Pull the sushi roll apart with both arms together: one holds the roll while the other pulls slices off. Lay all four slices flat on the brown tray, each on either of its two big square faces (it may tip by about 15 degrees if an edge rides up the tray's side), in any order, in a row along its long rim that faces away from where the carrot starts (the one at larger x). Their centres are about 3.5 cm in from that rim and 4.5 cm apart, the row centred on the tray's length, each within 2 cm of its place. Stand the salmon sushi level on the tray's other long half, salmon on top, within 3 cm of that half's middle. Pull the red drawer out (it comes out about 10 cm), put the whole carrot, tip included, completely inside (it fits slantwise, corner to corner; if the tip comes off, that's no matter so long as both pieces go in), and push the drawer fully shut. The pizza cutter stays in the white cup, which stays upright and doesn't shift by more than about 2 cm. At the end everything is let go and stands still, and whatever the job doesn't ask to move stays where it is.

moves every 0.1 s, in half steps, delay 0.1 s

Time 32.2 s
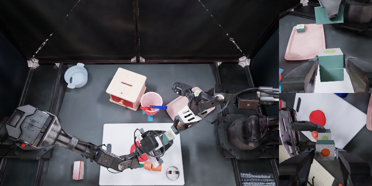C563 R532686304458587476425451455036 L526701300584526548550501413037

R532498547514462496490
R530508546514460496490
R528514542513458494490
R526516543514458492490
R526518543514460492490
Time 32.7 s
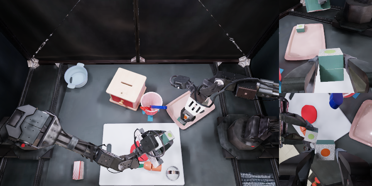C563 R539686314468591474442460429036 L526701300584526548550501413037

R526518543513460494490
R527518545513458494490
R527516545513458494490
R527520545515460493490
R526522543515460493490
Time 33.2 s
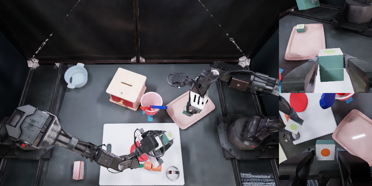C563 R545689324479595477468471410036 L526701300584526548550501413037

R523528546515458493490
R523530546513458494490
R522536547513460494490
R520538548513460494490
R518546549515460493490
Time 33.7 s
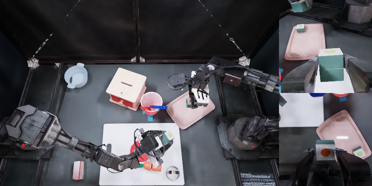C563 R550694334489598483499483401036 L526701300584526548550501413037

R520550548514458492490
R521554545512458492490
R523556545512460492490
R524556544512460492490
R526556543511460491490
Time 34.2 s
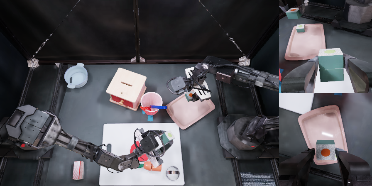C563 R553703346495600493532495405036 L526700300584526548550501413037

R525568535509466491490
R521578528507472492490
R520576520506478493490
R517570508502488495490
R514562498498494496490
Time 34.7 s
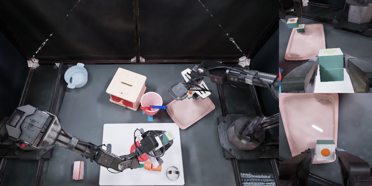C563 R556716355499600502552502415036 L526700300584526548550501413037

R512554492
R511546491
R510540489496500495490
R512532488496500495490
R513528490
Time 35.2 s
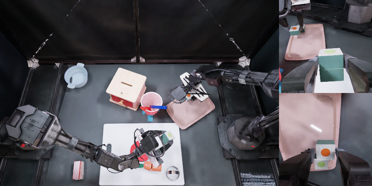C563 R556724356499600502554502416036 L526700300584526548550501413037

R515528489
R516528491
R516528491
R516526491
R516520491
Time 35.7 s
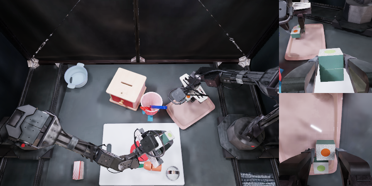C563 R557727356499600502553502415036 L526700300584526548550501413037

R515514489
R514512487496498495490
R512510488496498495490
R514512487
R511510491
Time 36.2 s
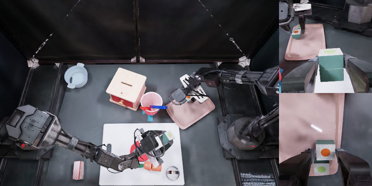C563 R557729356500600501554501416036 L526700300584526548550501413037

R506506495
hold
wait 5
R500500500500500500516
R500500500500500500516
R500498500501500502513
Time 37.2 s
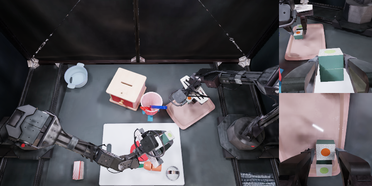C563 R558730355501600500554500416043 L526700300584526548550501413037

hold
hold
hold
hold
R496478502
R498460501
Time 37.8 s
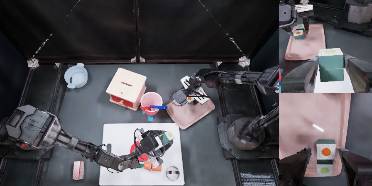C563 R559729354501600500554500416050 L526700300584526548550501413037

R498420501
R493386503501502502500
R485390487496516502500
R481410469491530504500
R475432459487538506500
